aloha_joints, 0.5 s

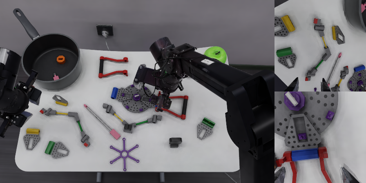R joints 27 123 87 -47 -2 -45, 377 -109 53, 5 9 -99, 95 -32 2, 65. L joints -9 78 60 -57 1 -73, 277 256 173, 20 -7 -98, 88 -43 21, 25. Camera 19 -13 841, 42 -2 -91, 0 -100 2
[-0.158, 1.356, 1.044, -0.995, 0.018, -1.279, 0.28, 0.468, 2.155, 1.520, -0.819, -0.041, -0.783, 0.74]

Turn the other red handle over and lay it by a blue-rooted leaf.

[-0.193, 1.526, 1.234, -1.025, 0.046, -0.911, 0.29, 0.422, 2.085, 1.460, -0.570, -0.248, -0.562, 0.76]
